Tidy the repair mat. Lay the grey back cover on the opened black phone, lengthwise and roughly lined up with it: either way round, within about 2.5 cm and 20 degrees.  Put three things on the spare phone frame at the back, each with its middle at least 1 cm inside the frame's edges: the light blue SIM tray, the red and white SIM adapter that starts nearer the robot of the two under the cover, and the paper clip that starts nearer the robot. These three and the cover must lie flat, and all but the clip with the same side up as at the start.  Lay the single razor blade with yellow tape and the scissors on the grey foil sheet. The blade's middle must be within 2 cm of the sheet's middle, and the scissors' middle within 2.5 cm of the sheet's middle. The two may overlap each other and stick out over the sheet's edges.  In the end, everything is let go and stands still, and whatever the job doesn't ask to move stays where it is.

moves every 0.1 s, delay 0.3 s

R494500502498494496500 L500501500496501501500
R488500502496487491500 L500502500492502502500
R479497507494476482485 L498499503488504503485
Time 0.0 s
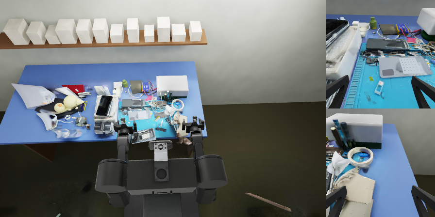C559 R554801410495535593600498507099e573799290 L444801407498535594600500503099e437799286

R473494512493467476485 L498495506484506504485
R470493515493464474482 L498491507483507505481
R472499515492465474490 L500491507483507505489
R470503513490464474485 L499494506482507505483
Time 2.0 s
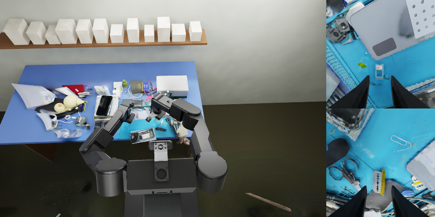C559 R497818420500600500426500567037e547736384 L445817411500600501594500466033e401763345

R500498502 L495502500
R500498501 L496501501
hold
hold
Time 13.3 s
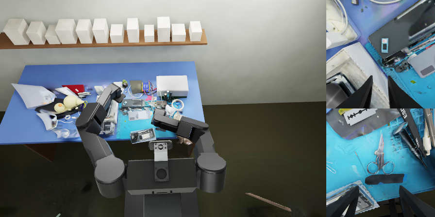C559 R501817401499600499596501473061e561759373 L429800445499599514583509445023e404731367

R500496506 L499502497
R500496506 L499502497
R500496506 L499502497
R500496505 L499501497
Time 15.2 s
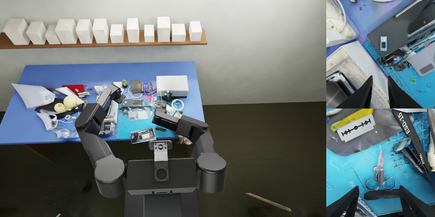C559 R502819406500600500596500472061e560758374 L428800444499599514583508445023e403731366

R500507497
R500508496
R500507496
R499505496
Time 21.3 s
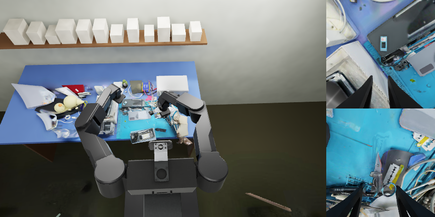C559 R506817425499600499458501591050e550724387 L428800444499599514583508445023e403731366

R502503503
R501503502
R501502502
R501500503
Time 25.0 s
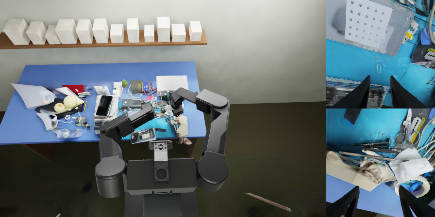C559 R528800419502600501458500591060e578714384 L482816413502600499592498539031e429755369

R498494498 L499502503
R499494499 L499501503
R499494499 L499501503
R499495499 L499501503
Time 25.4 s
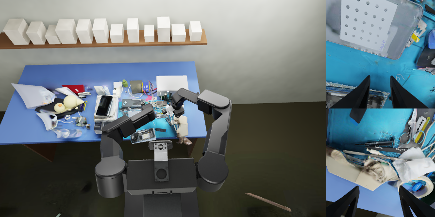C559 R528800419502600500458501591060e580714384 L481818413500600499592500540031e430756368

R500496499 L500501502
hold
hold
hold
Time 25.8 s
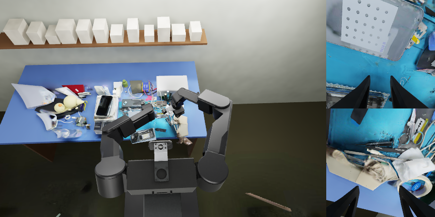C559 R528799418501600500457500590060e581713384 L480819413500600500591500541031e430756368

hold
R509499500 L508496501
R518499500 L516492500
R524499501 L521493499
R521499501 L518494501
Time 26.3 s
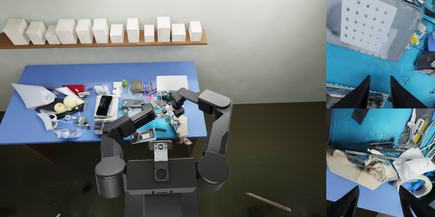C559 R529799418500600499457501590060e582713383 L481819414500600500591501541031e432756369

R515499501 L512498501500501500500
R511499501 L509499500
R510499501 L507499500
R509499500 L507499500e507493505
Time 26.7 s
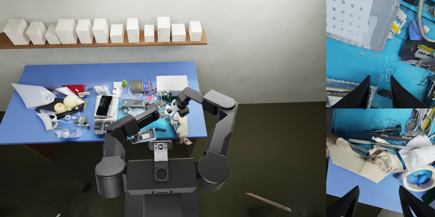C559 R537798418500600499458501591060e587712382 L489817413501600499591499541031e436756370

R508499501 L506500500e506494505
R508500501 L505499502
R509500501 L506502501
R507500501 L504502500
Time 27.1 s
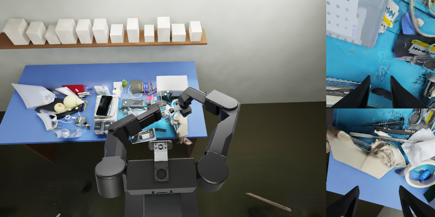C559 R540798419500600499458501591060e590712381 L492818412501600499591499540031e439755371

R504500500
hold
hold
hold
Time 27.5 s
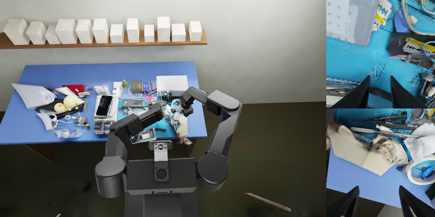C559 R543798419500600499458501591060e591712380 L493818413501600499591499540031e441755371

hold
hold
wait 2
L500504499
L500507498
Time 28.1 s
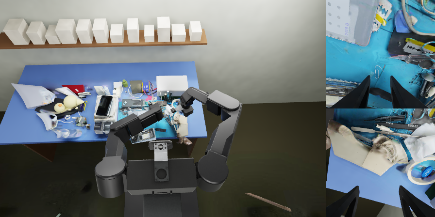C559 R543798419500600500458500591060e591712380 L493818413501600499591499540031e441755371

L500509498
L501510496
L502509496
L504506498
L504505499
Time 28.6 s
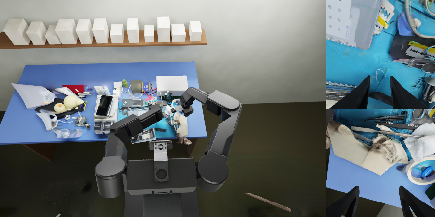C559 R543798419500600500458500591060e591712380 L492821413499600500591501540031e441756371

L503504498
L502502498
L502502498
L502502498
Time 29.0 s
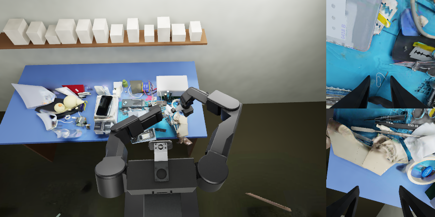C559 R543798419500600500458500591060e591712380 L493822413500600500592500540031e442757370

L502502498
L502502498
L502502498
L502502498
L502502498
L501502498
L501502498
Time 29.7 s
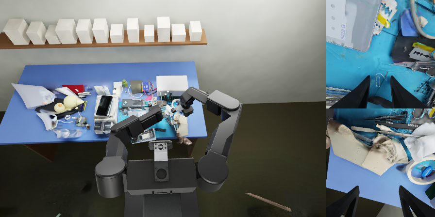C559 R543798419500600500458500591060e591712380 L493822413500600500591500541033e442758370

L501502498
L501502497
L501502498500500500495
L501502498499501500495
L502502498499501500492
L502501498500501500492
L501500498500501500492
L502500497500501500492
L502500497500501500492
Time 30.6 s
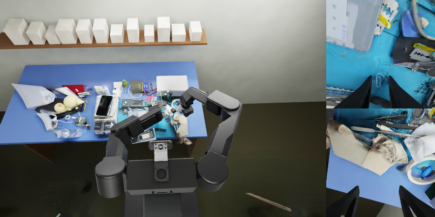C559 R543798419501600500458500591060e591712380 L492822413500600500591500541022e442758370

L502500498500501500493
L501500498500501500494
L501500498500501500495
L501500498500501500495
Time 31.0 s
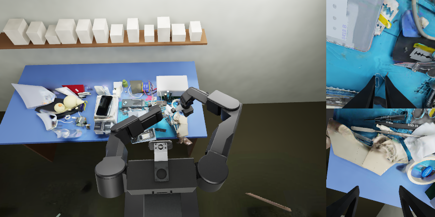C559 R543798419500600500458500591060e591712380 L492822413500600500591500541015e442758370

L501492501500502500506
L501484504
L491470516502507500500
L484457527504511500500
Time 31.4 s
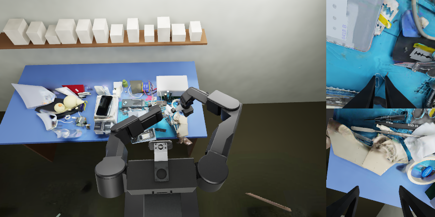C559 R543798419500600500458500591060e591712380 L493822413500600499591501541015e441756371

L471464536506509501500
L467481533505507501500
L469495523501505501500
L466498525501504501500
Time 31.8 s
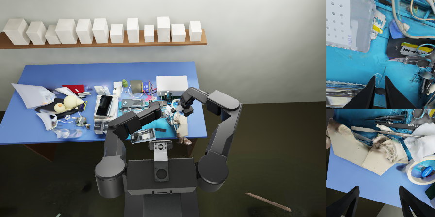C559 R543798419500600500458500591060e591712380 L489811420500600502596499528015e437750373

L462495530502503502500
L461492532503502502500e485478505
L463492532503503501500e487478505
L460492533503504503500
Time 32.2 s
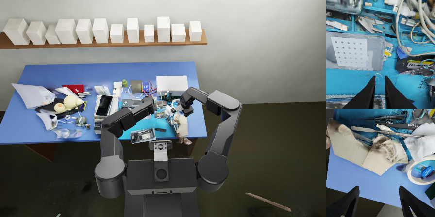C559 R543798419500600500458500591060e591712380 L479813427501600502599499515015e431744374

L461494530502502503500
L460494530503502502500
L460493531503503502500
L459492530502502502500
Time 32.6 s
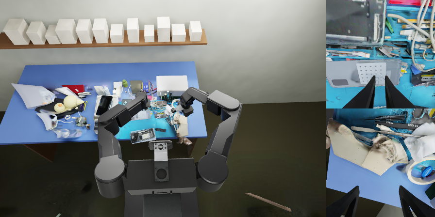C559 R543798419500600500458500591060e591712380 L469812437501600504600499506015e428739375

L462493529503501502500
L468495526503501502500
L472496521502501502500
L480495519
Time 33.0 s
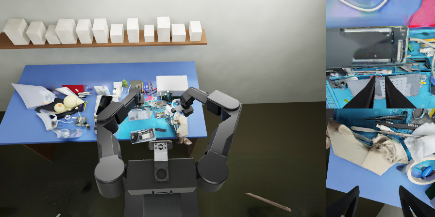C559 R543798419500600500458500591060e591712380 L457813446501600507600499496015e428736376

L485493517502500501500
L487492514
L489495510
L492497507
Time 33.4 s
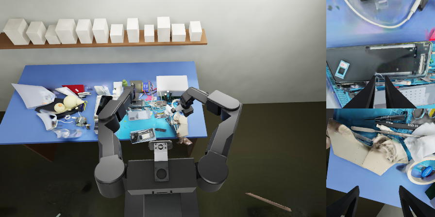C559 R543798419500600500458500591060e591712380 L451814451501600507600500491015e431735378

L497499505
L498500505
L497500505
L496501504
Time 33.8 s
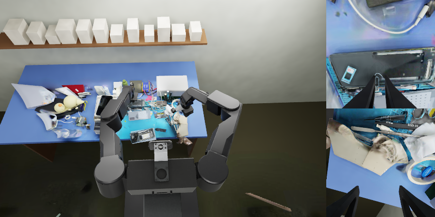C559 R543798419500600500458500591060e591712380 L448815452500600508600500492015e433735379

L495500503
L495499502
L496497502
L497496503
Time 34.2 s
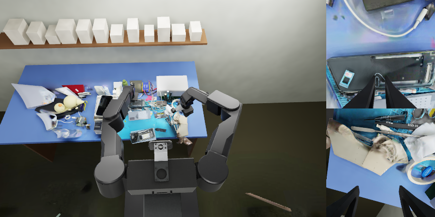C559 R543798419500600500458500591060e591712380 L449817453500600508600500492015e436735379

L497496503
L497496503
L498496502
L498497502
L500497501
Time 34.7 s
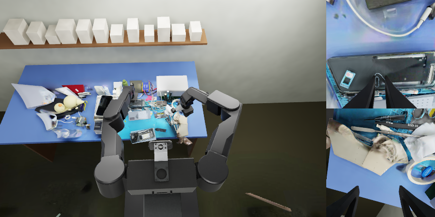C559 R543798419500600500458500591060e591712380 L448817453500600508600501493015e436735379

L500498501
L502499501
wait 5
L499499500500500500514
L499499501500500500511
L501499501500501500506
